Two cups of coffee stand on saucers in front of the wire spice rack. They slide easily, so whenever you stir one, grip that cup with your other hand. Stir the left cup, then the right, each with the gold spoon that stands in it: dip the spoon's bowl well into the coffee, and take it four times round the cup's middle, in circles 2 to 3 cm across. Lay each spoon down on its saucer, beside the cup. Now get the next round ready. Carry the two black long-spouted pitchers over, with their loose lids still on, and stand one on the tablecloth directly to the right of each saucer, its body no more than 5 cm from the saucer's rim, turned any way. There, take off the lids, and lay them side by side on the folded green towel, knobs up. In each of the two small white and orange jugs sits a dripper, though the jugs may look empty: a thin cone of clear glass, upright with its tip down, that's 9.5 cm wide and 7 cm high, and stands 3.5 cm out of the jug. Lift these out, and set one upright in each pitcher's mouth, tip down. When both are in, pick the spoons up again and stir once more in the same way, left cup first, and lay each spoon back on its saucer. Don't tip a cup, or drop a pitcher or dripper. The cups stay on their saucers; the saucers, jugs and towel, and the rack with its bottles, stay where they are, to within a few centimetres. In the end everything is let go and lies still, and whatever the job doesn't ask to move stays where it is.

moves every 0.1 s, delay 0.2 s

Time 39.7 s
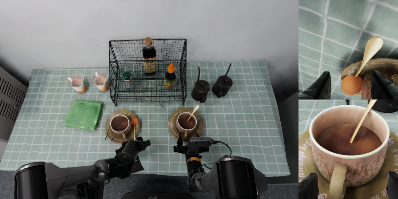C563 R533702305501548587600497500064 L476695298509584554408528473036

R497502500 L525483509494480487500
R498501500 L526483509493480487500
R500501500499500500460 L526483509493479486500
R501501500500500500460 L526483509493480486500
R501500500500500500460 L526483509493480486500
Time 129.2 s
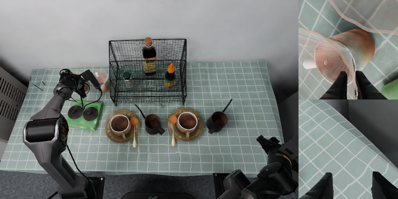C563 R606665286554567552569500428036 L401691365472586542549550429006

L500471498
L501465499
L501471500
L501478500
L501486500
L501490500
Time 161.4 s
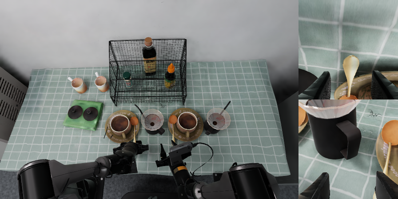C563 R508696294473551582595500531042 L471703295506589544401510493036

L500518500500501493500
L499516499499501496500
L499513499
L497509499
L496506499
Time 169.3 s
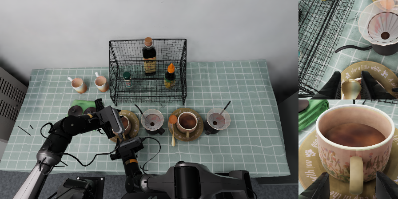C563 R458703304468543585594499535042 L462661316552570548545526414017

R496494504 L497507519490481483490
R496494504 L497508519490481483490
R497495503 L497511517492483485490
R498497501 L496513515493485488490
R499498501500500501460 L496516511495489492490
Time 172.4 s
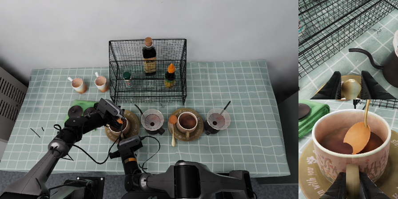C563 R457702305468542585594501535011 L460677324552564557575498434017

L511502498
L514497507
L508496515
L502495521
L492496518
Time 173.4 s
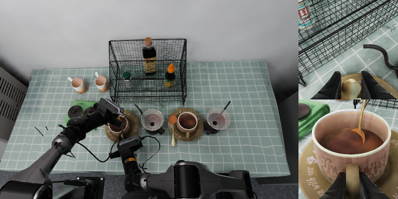C563 R457702305468542585594501535011 L456680327548564560579499438017

L514496481500503499490
L521497487
L522497500
L520496510
L511495519
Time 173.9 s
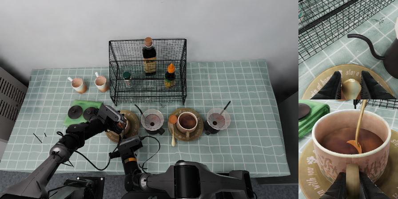C563 R457702305468542585594501535011 L461680321550565558576500435017

L503495523
L492495518
L484495511
L483496498502502499490
L486496488502504499490
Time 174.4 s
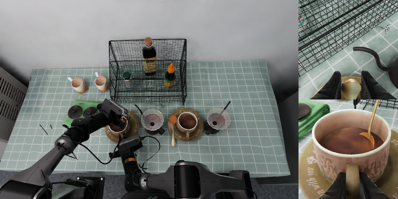C563 R457702305468542585594501535011 L459680328548565559579499438017

L496497480502504500490
L504497476501504500490
L514496481501503500490
L521497487
L522497500
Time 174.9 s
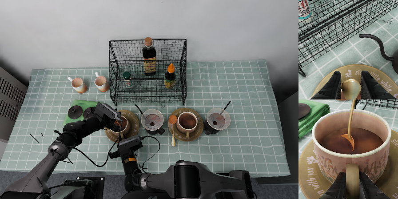C563 R457702305468542585594501535011 L458680321549564559577499436017

L520496511
L511495519
L503495523
L492495518
L484495512
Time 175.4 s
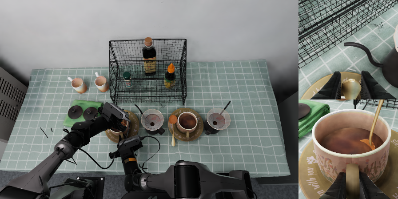C563 R457702305468542585594501535011 L463680325549565559577499437017

L484496498501503499490
L486496488501504499490
L496496480501504499490
L504497475501504500490
L514496481501503500490
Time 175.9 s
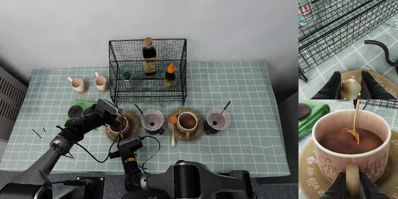C563 R457702305468542585594501535011 L455680326548564560579499438017

L521497487
L522497500
L520496511
L511495519
L503494524
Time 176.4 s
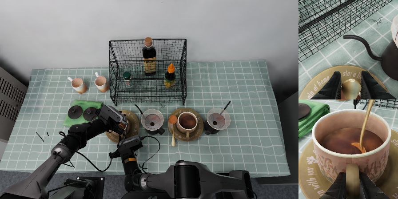C563 R457702305468542585594501535011 L462680322549565558577499436017

L492495518
L484495511
L484496498502503499490
L486496488502504499490
L496497480502504500490
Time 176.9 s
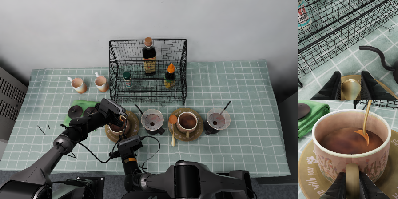C563 R457702305468542585594501535011 L458680328548564560579498439017

L504496476501504500490
L514497481501503500490
L521497487
L522497500
L519495511
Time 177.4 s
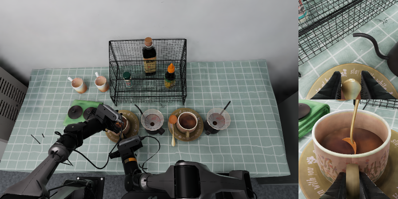C563 R457702305468542585594501535011 L460680321550564558576500435017

L511495519
L503495523
L495495515
L490494507
L494488496501503499490
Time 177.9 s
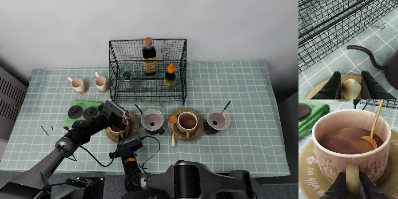C563 R457702305468542585594501535011 L461680327548564560578499438017

L499483489501503498490
L503471490501503498490
L504463493502503498490
L503461496501502499490
L501462497
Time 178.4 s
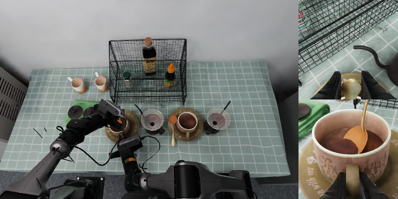C563 R457702305468542585594501535011 L460674325549564559577499436017

L500473498
L500483498
L500490498
L500492498
L500493499
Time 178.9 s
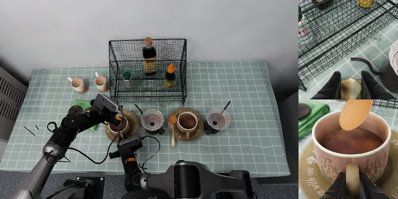C563 R457702305468542585594501535011 L460665325550564559577498436017

L501493499
L501493499
L501493499
L501495499
L500497500
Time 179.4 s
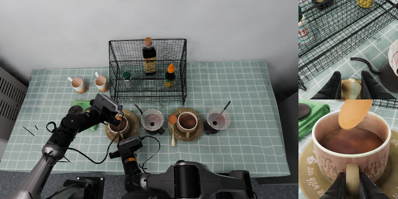C563 R457702305468542585594501535011 L460664324550563559577499436017

hold
hold
hold
hold
R500500500500500500532 L501500500501501502490
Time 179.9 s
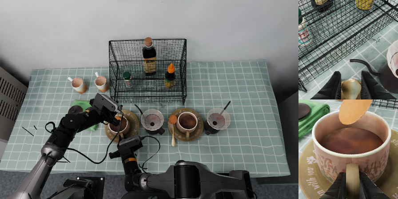C563 R457702305468542585594501535011 L460664324551563559576499435017

R500500500500500500532 L502500499501503503490
R500498499499500500523 L504499498503508507490
R500497499499500500505 L506498496504512510490
R501489496498499500500 L509499493505516514490
R502483493497499499500 L510501491505518516490
R508479490495498498500 L510504491505519517490
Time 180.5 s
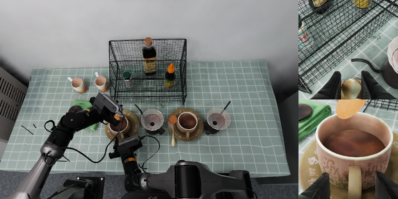C563 R457700305467542585593500536042 L461662324550565557569509428017

R514477487494496498500 L510506491505519517490
R526484485493495497500 L510508491505518517490
R534490485492495497500 L509509491505517516490
R529497488494496498500 L507508494503513512490
R531501489494497498500 L506509495503512511490
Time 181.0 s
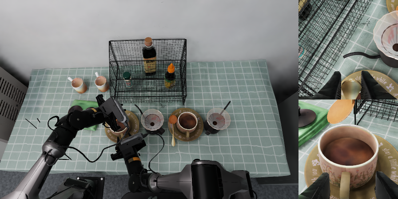C563 R464690301464548580591500542042 L464663320548573549545528415017

R535503489494497498500 L507509494503512511490
R536503489494498499500 L507510494503513511490
R538502490495499500500 L507510494503513512490
R539500491496499500500 L507511493503514512490
R537500492497499501500 L507511493503513512490
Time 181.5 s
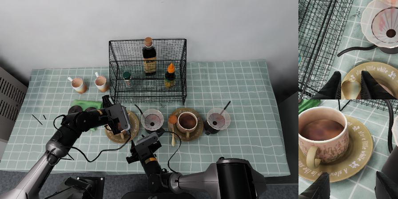C563 R480690297463555575589498545042 L466665318545577545526537411017

R538498495 L507511493503513512490
R539497497500500502500 L507512493504513512490
R536497499 L507511494503512511490
R535495506501503502500 L507512493503513512490
R536491513503505502500 L507513493504514512490
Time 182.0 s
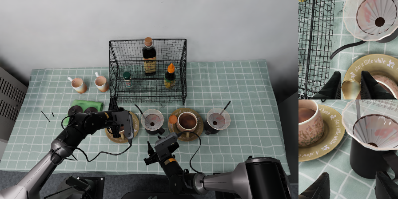C563 R498688296461556573588500547042 L468668315539582541501544410017

R533491515503506502500 L506512493503513511490
R534490520504508502500 L506513493503513512490
R535489523504509502500 L506515493503514513490
R532489521504508502500 L505513493503513512490
R533488521504508502500 L506514493504513512490
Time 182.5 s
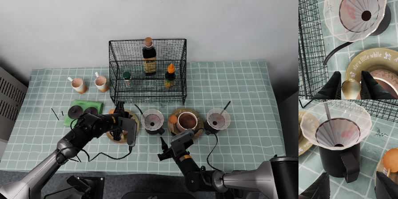C563 R510685302465553577591500541042 L470671312534586539480547414017

R535488522505509501500 L506515492504515513490
R528491518504508500500 L505514493503512511490
R529490517504508500500 L504516492503513512490
R533488518505508501500 L505518490503515514490
R526491514504507501500 L503516491502512511490
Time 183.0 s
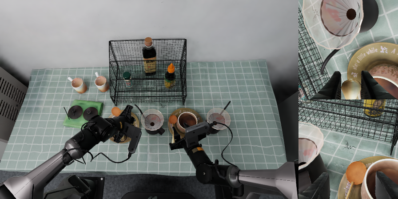C563 R522680310472548583595500531042 L472674310528588539458547422017

R526492512504507501500 L502518490502513512490
R528491513504507501500 L502520489503515514490
R532490514504508501500 L503523487504518517490
R531490513504508500500 L502524487505519518490
R528491511504507500500 L501524487504519518490
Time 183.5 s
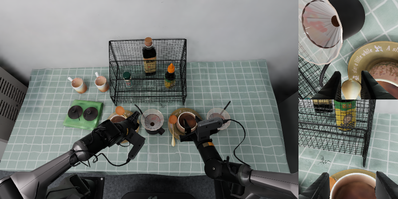C563 R535675316481541589598500521042 L474679307521590538436542436017

R526492510504507500500 L501525487504519518490
R523493508503506501500 L499526487504519518490
R520493507502506501500 L498526487505519518490
R517494505502505501500 L496527487505519518490
R515495504502504500500 L495527487504519519490
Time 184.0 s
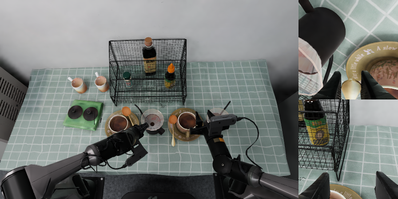C563 R546671320490536593599501510042 L476687302510591541412527461017

R512497503501503500500 L492529487504518519490
R509498503501503500500 L490530487504518519490
R505500502 L487531488503517518490
R503500501 L485531489503517517490
R503501501 L490522492501512512490
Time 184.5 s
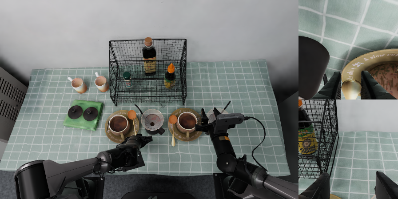C563 R550669322493534594600500507042 L473697298498589545401506484017

R502501500 L492521493501510508490
L493520494501509506490
L493518494500508506490
L495517495500506503490
L497517495499505500490
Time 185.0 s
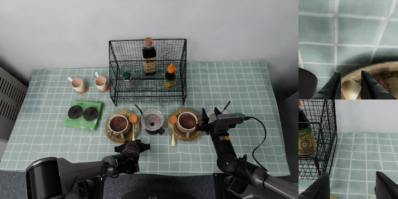C563 R550669322494533594600500507042 L470703296495588547400497495017

L497517495499504498490
L497513495499503499490
L497513496
L497513496499502500490
L496514496498502499490
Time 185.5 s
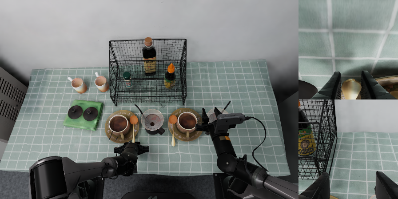C563 R550669322494534594600500506042 L470707296499588548400500498017

L496513496498502500490
L496512496
L495510496
L495509496
L495508496
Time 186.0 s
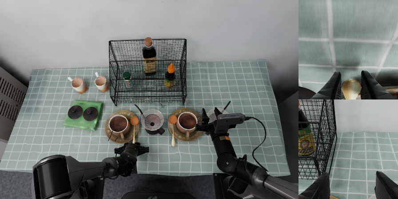C563 R551669322494534594600501506042 L470709296501588548400502498017

L495507496498502502490
L495507496498502502490
L495507496498502502490
L496505497
L497503498
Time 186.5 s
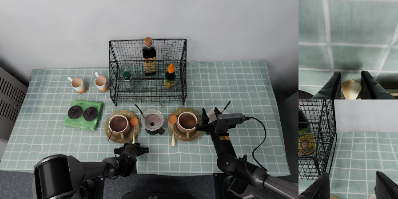C563 R551669322494534594600501506042 L469710295501588547400502499017

L498503498
L498503498
L498503498500500501515
L497502499500500501515
L498502499500500501511
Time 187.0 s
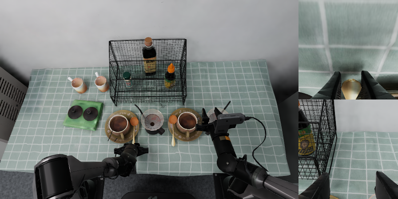C563 R551669322494534594600501506042 L469710295501588547400501500019

L502497502
L503497502
L503497502
L503495502
L504492502
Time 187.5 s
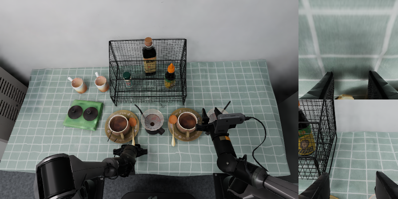C563 R551669322494534594600501506042 L468712294500589546400500501030

L504484502
L505474501502499498500
L514466501503499499506
L522463500502499501506
L532469500502500502500
L538475500502500503500
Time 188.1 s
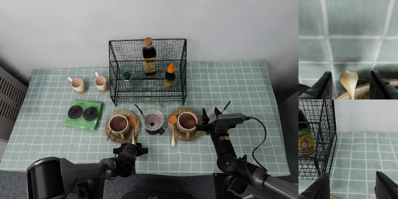C563 R551669322494534594600501506042 L471704295500588547400500501036

L540481500502500503500
L541487499502501504500
L542491498502501504500
L543493498502501505500
L532494498501500503500
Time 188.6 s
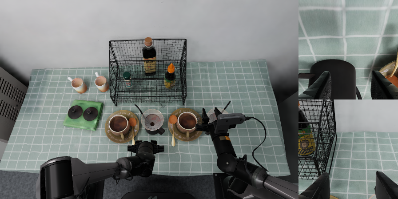C563 R551669322494534594600501506042 L488698296497587550400495503036

L531496498501500503500
L532498498502500504500
L534499497502500504500
L530498497502500503500
L524499497502500503500
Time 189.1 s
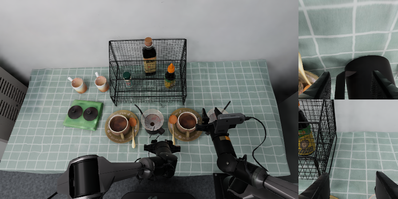C563 R551669322494534594600501506042 L505699296493585552401490504036

L518500497502500502500
L515500497
L512499497502500501500
L511498497
L510497497502499501500
